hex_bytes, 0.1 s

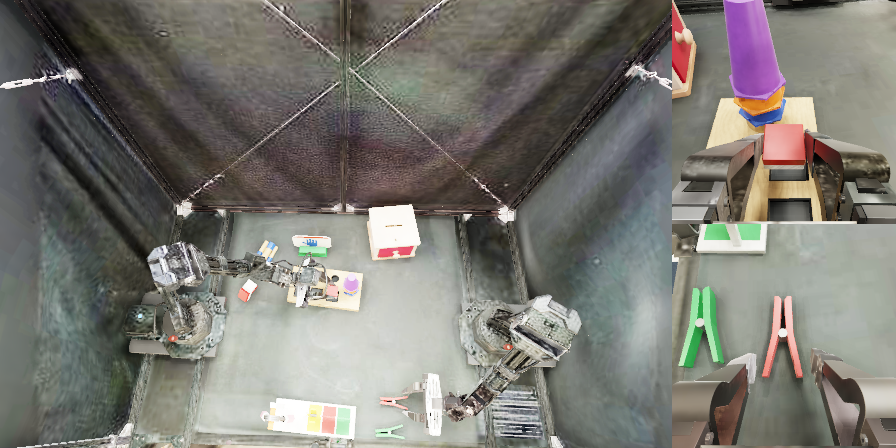R 189 1205 23, -64 76 5, 8 1 100, 45. L -26 1170 342, 86 50 -12, -15 1 -99, 33. Camera 1239, -1 90 44, 100 1 0

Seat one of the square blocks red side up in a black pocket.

80080080080080080021D7DF80680E800800800FFF
